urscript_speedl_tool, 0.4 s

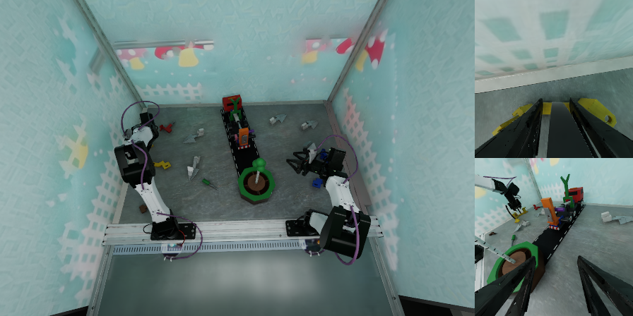R 238 797 434, -75 33 57, 65 25 72, 60. L -523 895 561, -64 76 10, 13 -2 99, 38. Camera 953, -1 88 48, 100 1 0

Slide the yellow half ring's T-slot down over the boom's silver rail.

speedl(in_tool([0.000, 0.000, 0.000, 0.00, 0.00, 0.00]), a=5) # right
rq_move(93) # right
speedl(in_tool([0.000, 0.000, 0.000, -0.01, 0.00, 0.00]), a=5) # left
rq_move(152) # left
